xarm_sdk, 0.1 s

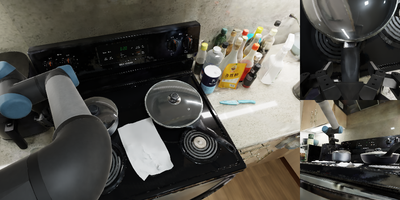R 703 170 146, -10 -26 -96, -94 35 0, 71. Camera 159 5 847, 54 -26 -80, -42 -91 1
arm.set_servo_cartesian([703.3, 170.1, 146.1, 180.0, -15.8, -110.3])
arm.set_gripper_position(710)

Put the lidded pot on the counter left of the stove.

arm.set_servo_cartesian([699.4, 159.1, 108.2, 179.9, -15.8, -110.1])
arm.set_gripper_position(583)
